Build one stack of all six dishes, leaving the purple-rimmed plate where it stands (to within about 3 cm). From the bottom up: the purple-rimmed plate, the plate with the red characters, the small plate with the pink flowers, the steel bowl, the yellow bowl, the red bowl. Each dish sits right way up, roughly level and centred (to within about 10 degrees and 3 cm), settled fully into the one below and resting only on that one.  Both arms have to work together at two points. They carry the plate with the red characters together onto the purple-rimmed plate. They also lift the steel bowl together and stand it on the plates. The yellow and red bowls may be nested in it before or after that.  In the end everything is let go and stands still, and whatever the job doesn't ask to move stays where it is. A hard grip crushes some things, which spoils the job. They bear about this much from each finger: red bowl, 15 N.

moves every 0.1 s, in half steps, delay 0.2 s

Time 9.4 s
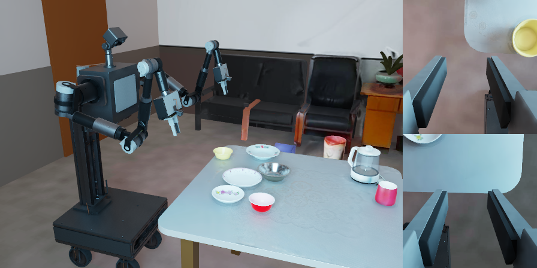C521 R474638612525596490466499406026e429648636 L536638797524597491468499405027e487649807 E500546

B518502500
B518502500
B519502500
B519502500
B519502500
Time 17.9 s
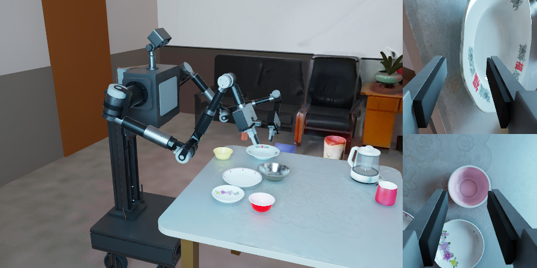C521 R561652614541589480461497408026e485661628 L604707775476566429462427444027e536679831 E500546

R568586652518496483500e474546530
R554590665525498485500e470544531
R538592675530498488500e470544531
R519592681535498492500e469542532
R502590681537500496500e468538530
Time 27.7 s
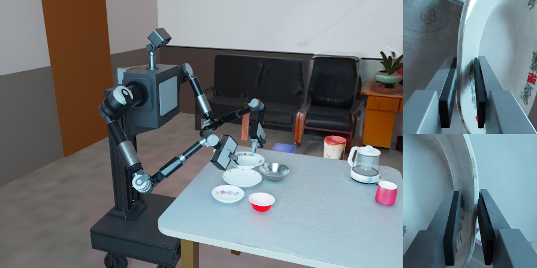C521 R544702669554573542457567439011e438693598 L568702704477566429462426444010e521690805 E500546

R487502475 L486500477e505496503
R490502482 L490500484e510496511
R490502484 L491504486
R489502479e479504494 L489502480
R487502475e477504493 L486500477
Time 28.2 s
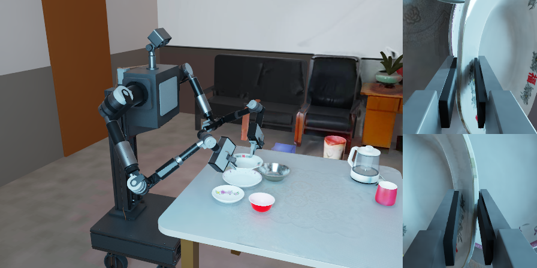C521 R541702664554573542457567439011e434693595 L566702699477566429462426444010e522690805 E500546

R492500484 L490500484
R492502484 L491504486e510494509
R489504479 L489506480e512494511
R488506477 L489508480
R492504484 L491504486
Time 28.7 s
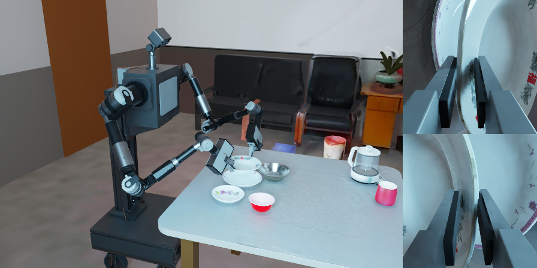C521 R539703659554573542457566439011e430694593 L563703694477566429462426444010e522689804 E500546

R494510487 L492508490
R494514487 L494514487
R494514487 L494514487e508496510
R494512489 L494512489e511494515
R495508491 L496508495
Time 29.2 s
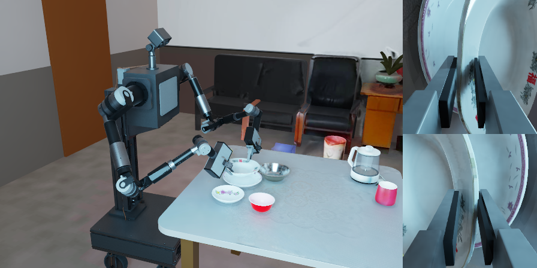C521 R537706655554573542457567439011e425694590 L561706690477566429462426444010e521689803 E500546

R496508495 L497508497
R496510495 L497510497
R496512495 L497512497
R499510496 L499510496
R499508496 L499508496e510494511
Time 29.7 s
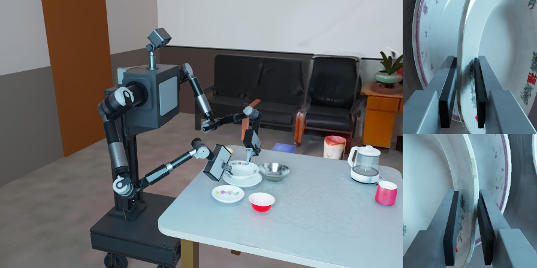C521 R536708654554573542457567439011e422694590 L560708688477566429462426444010e523689804 E500546

R499508496 L497508497e511494515
R499508496 L498508501
R497506499 L499506498
R497504499 L499506498
R501504497 L502506499
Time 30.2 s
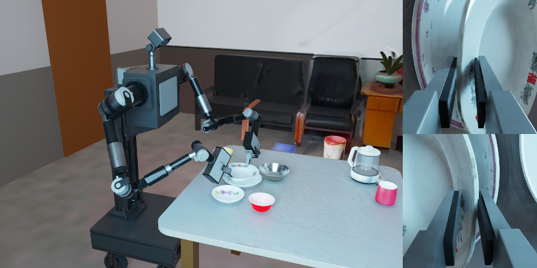C521 R535711653554573542457566439011e420694590 L559711687477566429462426444010e523689806 E500546

R504506499 L503504501
R504506501 L505504503
R505504503 L504504501e510494509
R505504503 L504506501e510494509
R504504501 L505506503
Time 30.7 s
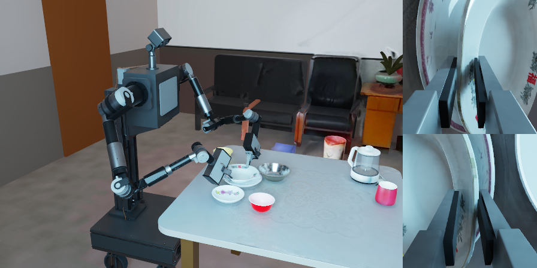C521 R536712652554573542457567439011e420695590 L560712687477566429462426444010e523689806 E500546

R504504501 L505504503
R504504501 L505504503
hold
hold
hold
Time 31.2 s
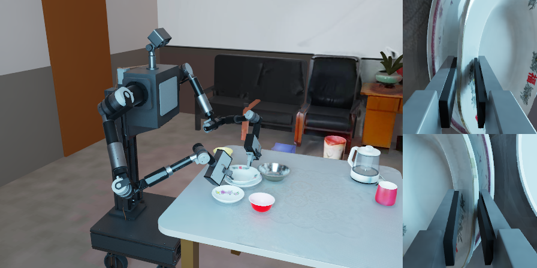C521 R537714653554573542456566439011e420695590 L561714687477566429462426444010e525688807 E500546

hold
R501496502500500500514 L499498498500500500514
R501496504500500500510 L497496497500500500511
R497490497 L502490506
R489482493 L504484513
R480470484 L509472527
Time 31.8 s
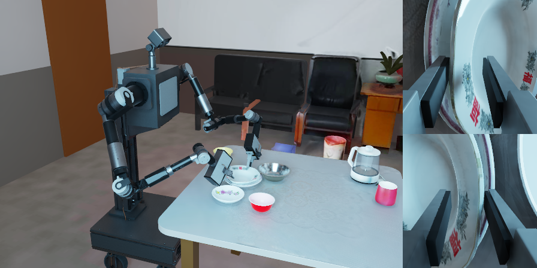C521 R536714653554573542457566439021e420695590 L561713687477566429461426444022e525688807 E500546

R471458476 L513462538
R476438460 L518440547
R482422445 L520422554
R485420442499502498505 L522420554500498500505
R486424446499502498505 L521424550500498500505
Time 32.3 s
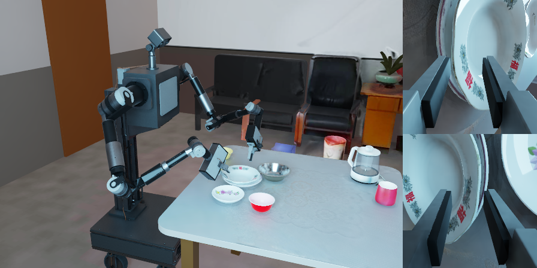C521 R530702646553573542457566439021e419691585 L563702697476566429461426444021e528686812 E500546

R494456468 L513458527
R501488491 L504490507
L500500500
hold
hold
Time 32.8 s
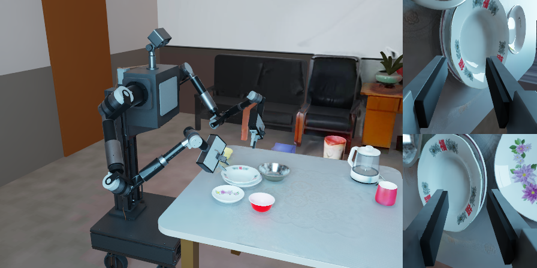C521 R528689637555573541457567439025e420686578 L567690705477566428462426444026e533683817 E500546

R500502494501498502500e500500500
R501510478499496503500e496502501
R502520457494494502500e491504503
R499530441494490502500e487506504
R494536432497486503500e484508508
R488540428497484505500e484508508
R486544427497484503500e484508508
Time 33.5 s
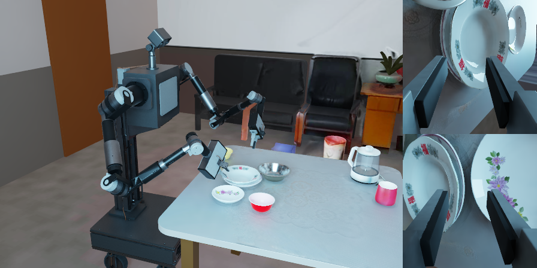C521 R528695627550575543461564433025e418687579 L567690705477566428462426444026e533683817 E500546

R481544430499484503500e481508506
R476540441503484501500e481506506
R477532451502486499500e483506506
R482524464502492499500e487504504
R489514479502496499500e492502503
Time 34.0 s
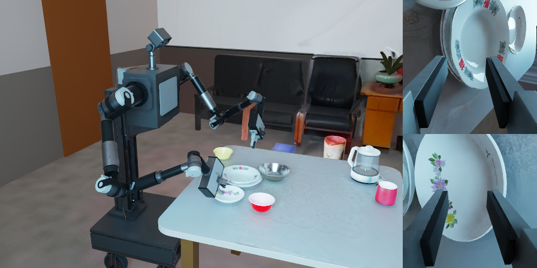C521 R523706609541577549472562427025e414689581 L567690705477566429462426444026e533683817 E500546

R495506491e498500501
hold
hold
hold
hold
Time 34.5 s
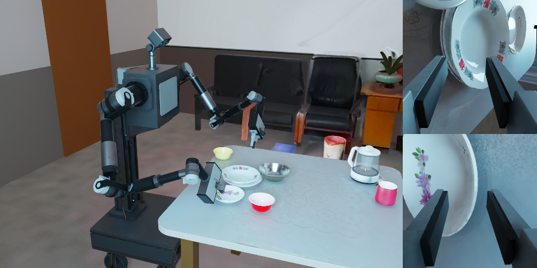C521 R521709606539577551474562426025e412690582 L567690705477566429462426444026e533683817 E500546

R504510505
R507520508
R508524510
R508524510
R505516509
R506514511
R508518512
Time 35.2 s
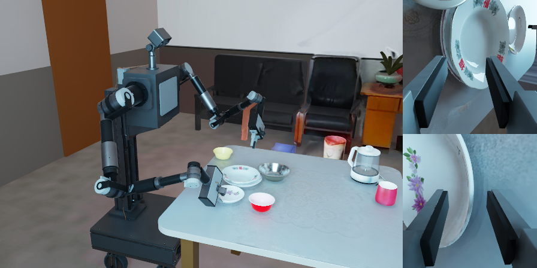C521 R522714607539576551474563426025e412691584 L567690705477566429462426444026e533683817 E500546

R511520515
R508514512
R504508507
R504506505
R501504504500500500495
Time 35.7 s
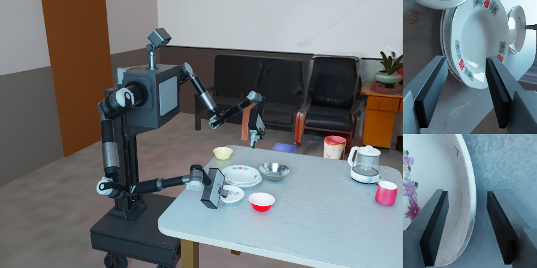C521 R525718610539576551474563426025e413693586 L567690705477566429462426444026e533683817 E500546

R500502500500500500495
R500500500500500500489
R500500500500500500489
R500500500500500500493
R500498500500500500494
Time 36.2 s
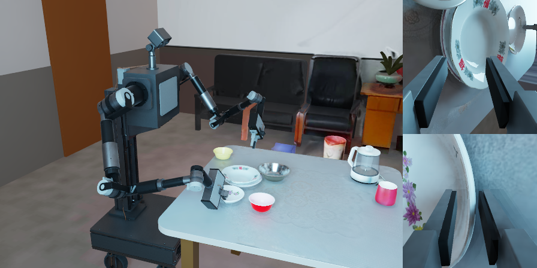C521 R525719611539576551474563426012e413693586 L567690705477566429462426444026e533683817 E500546

R500498500500500500495
hold
hold
hold
hold
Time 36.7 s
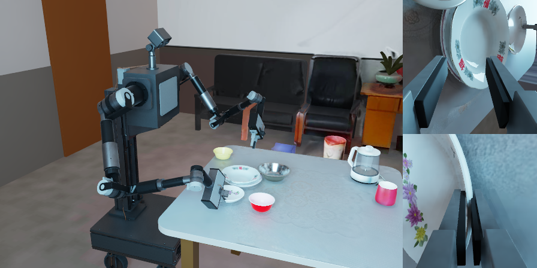C521 R525718611540576551474563427002e414693586 L567690705477566429462426444026e533683817 E500546

R500484500500500500505
R500468500
R500434500
R499406498
R503396497
R504396499
R504440499
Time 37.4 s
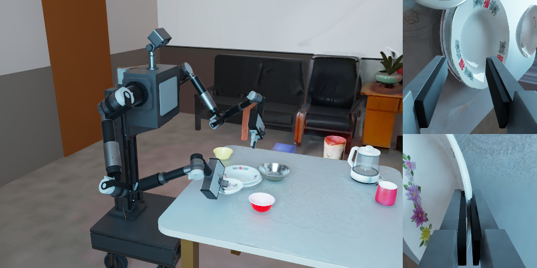C521 R524704611538577551474562426002e418690583 L567690705477566429462426444026e533683817 E500546

R504484499
hold
hold
hold
hold
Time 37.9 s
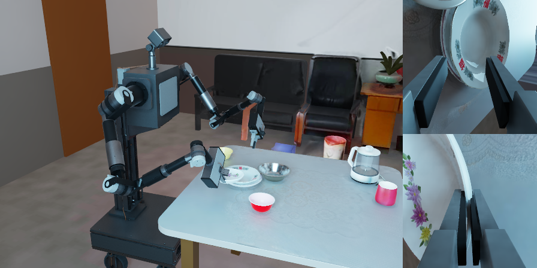C521 R525693611539577551475562426002e423687581 L567690705477566429462426444026e533683817 E500546

R514508523e511504509
R547534583501500504500e536514532
R575554654e561524557
R580556692e569526572
R564542687499496498500e561520568
R535520629e541512545
R512504553e515504518
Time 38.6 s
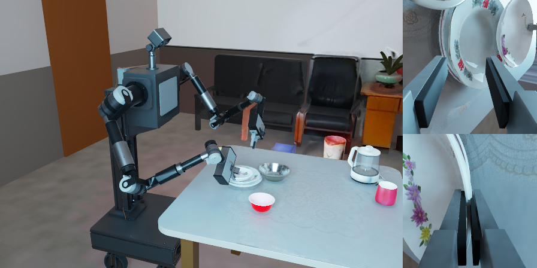C521 R540705643538577551472562427002e433691592 L567690704477566429462426444026e533683816 E500546

R503500509
hold
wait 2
R500504500
R500508500
R500510500
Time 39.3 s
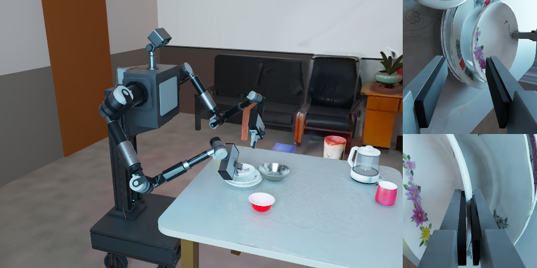C521 R543707655538577551474562426002e439692597 L567690705478566428462426444026e533683817 E500546

R500510500
R500510500
R500508500
R500508500
R500508500
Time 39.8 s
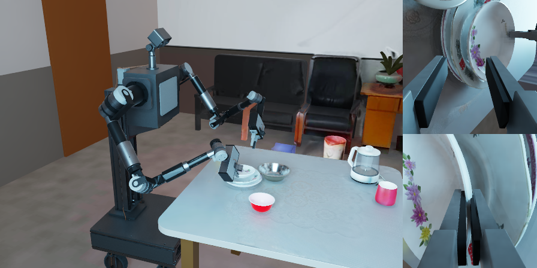C521 R544709655538577551474562426002e438693597 L567690705478566428462426444026e533683817 E500546

R500506500
R500506500
R500508500
R500508500
R500508500
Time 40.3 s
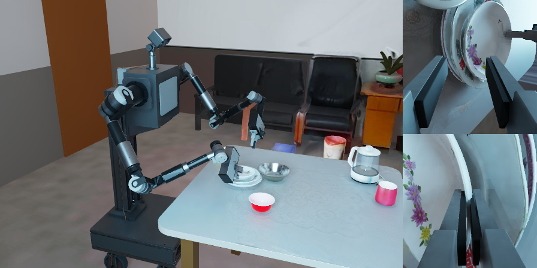C521 R544711655538577551474562426002e438693598 L567690705478566428462426444026e533683817 E500546

R500508500
R500506500
hold
hold
hold
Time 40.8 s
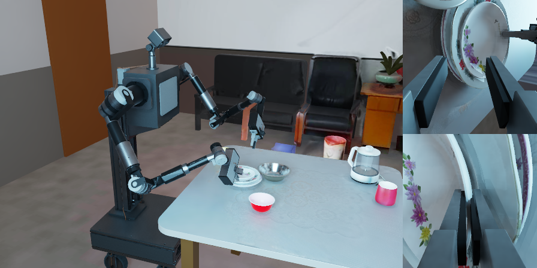C521 R544713655538577551474562426002e437694598 L567690705478566428462426444026e533683817 E500546

hold
R500498500499500498514
R501496502499500498511
R497490497
R493484492
R485468482
R478456472
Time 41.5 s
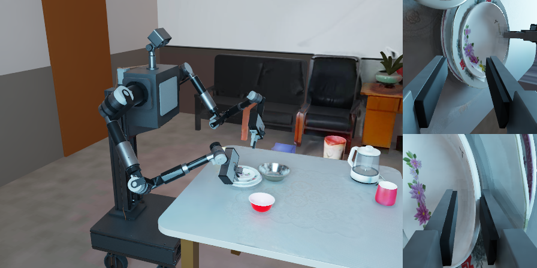C521 R544712655539577551475562426013e437693597 L567690705478566428462426444026e533683817 E500546

R481438456
R484422444
R487418443499502498513
R486422446500502500513
R492456471
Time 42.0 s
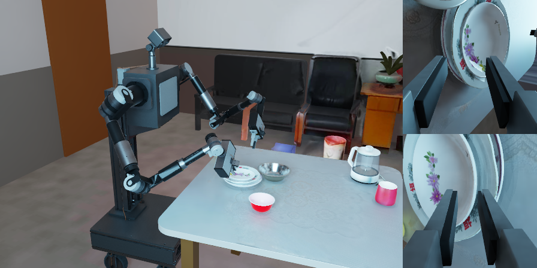C521 R538697644538577551474562426018e437689591 L567690705478566428462426444026e533683817 E500546

R502490493
hold
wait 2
L510502499e503496497
L537512492502496499500e512486492
L571524487503492497500e522474484
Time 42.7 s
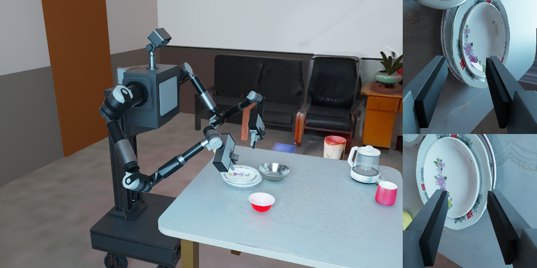C521 R537689639539577551474563426026e439685586 L568690705477566429462427444026e533682817 E500546

L595534487505490496500e527466479
L604540491506488498500e529460473
L603540493507488496500e529456473
L591538501507490496500e526458477
L569528504506492498500e521466480
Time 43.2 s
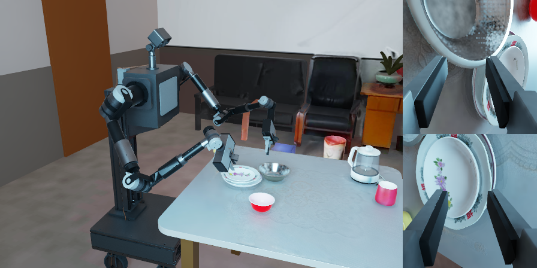C521 R537689639539577551474563426026e439685586 L587698703484569430465429439026e538676813 E500546

L541516503504496499500e513478487
L515504501e504490494
hold
hold
hold
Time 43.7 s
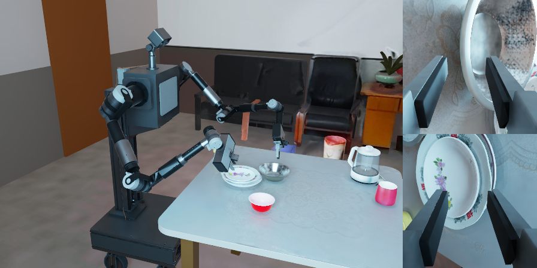C521 R537689639539577551474563426026e439686587 L602705703489572432467433434026e542669809 E500546

hold
R515500501501500497500e506500506
R554508511505504496500e527504525
R597518525508510497500e552504548
R623530541508512497500e569504568
R633542557508512497500e575500580
R623548566504510501500e575494585
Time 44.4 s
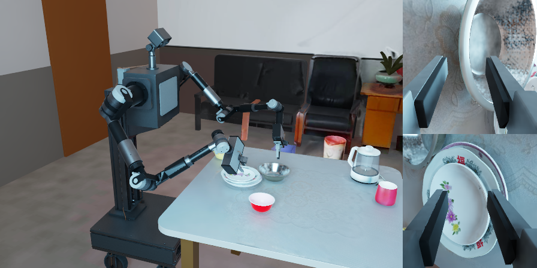C521 R552693642544574551471566430026e446686594 L602705703489572432467433434026e543669808 E500546

R603550569501508502500e567490581
R578542562e549490566
R542526543e530492540
R515508518e512496517
R503500503
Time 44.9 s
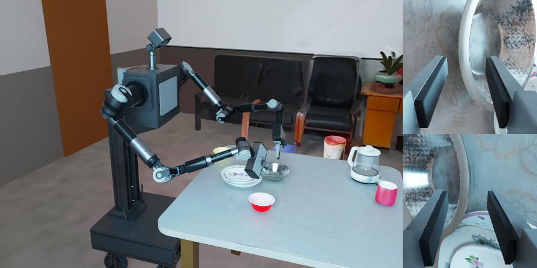C521 R580705657548573550466567434026e461685612 L602705703489572432467433434026e543669808 E500546

hold
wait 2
R505506503 L504508492
R508514506 L505516484
R508516506 L503518482
R511518509 L501520483
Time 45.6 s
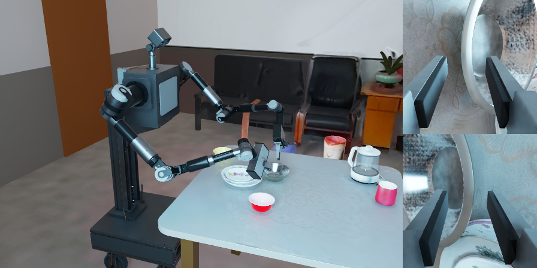C521 R581707658547573550466567434026e463685615 L603706702489572432467433434026e542669807 E500546

R513518513 L498520482
R511518515 L496518480
R511518515 L496518480
R509514509 L497512486
R506508506 L497506491
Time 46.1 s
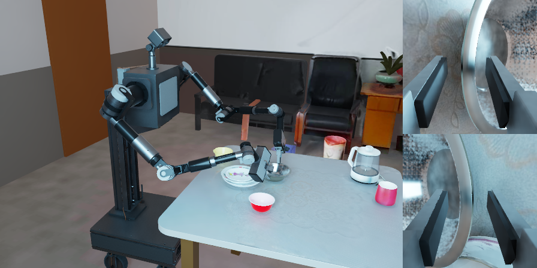C521 R585712661547573550466567434026e464685617 L603712697490572432467433434026e542668803 E500546

R504506505 L498506494
R501502504498500501495 L499504496500500500495
R501500502498500501495 L499500498500500500495
R500498500500500500492 L500498500500500500492
R500498500500502500492 L500498500500500500492
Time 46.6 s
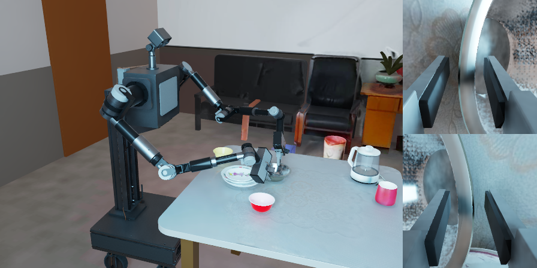C521 R586714662547573549466567434022e465685619 L602714695489572432467433434023e542668802 E500546

R502500499500502500492 L500500500500500500492
R500500500500500500493 L500500500500500500493
R500498500500500500495 L500498500500500500495
R500500500500500500495 L500498500500500500495
R500498500500500500495 L500500500500500500495
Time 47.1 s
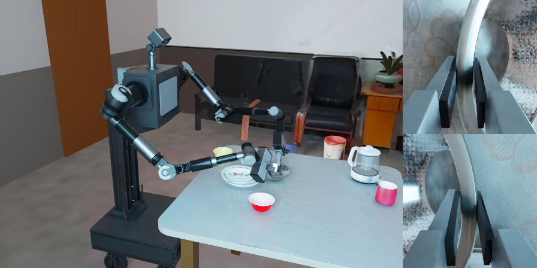C521 R586713663548573549466567434010e465685619 L602713695490572431467432434010e541668802 E500546

R500498500500500500506 L500500500500500500495
R500484500 L500482500500500500506
R500468500 L500466500
R480448496 L481448494
R459434491 L461434490
